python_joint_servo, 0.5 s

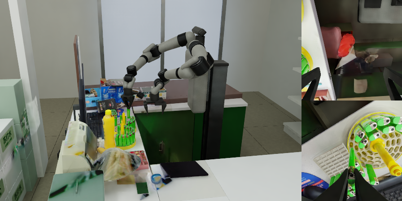R joints -67 17 -75 -79 -21 -10 -72, 453 34 143, -1 2 -100, 42 91 1, 9. L joints -53 73 -75 -141 -7 59 -58, 296 185 154, -3 1 -100, -100 -1 3, 89. Camera 501 1795 830, -10 -93 -34, -99 11 0
right.servo_j([-1.168, 0.292, -1.314, -1.382, -0.373, -0.174, -1.260])
right.gripper.move(0.009)
left.servo_j([-0.927, 1.282, -1.307, -2.467, -0.118, 1.024, -1.017])
left.gripper.move(0.089)

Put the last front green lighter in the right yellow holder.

right.servo_j([-1.136, 0.268, -1.316, -1.339, -0.415, -0.181, -1.247])
right.gripper.move(0.002)
